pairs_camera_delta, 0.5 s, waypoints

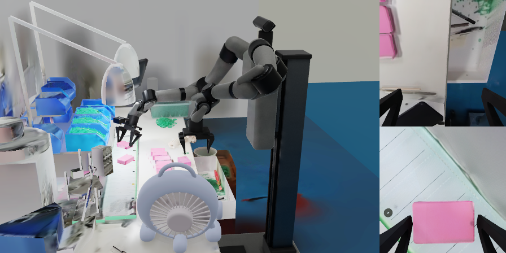R -310 77 2108, -29 95 -9, -81 -20 55, 74. L 26 99 1761, 2 94 33, 99 -6 11, 89. Camera 815, 0 -94 -34

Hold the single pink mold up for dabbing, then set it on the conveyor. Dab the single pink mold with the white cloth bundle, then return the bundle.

R: position x=+3 y=-22 z=-8 rotation rx=+0.1 ry=-0.1 rz=+0.1 grip=+14
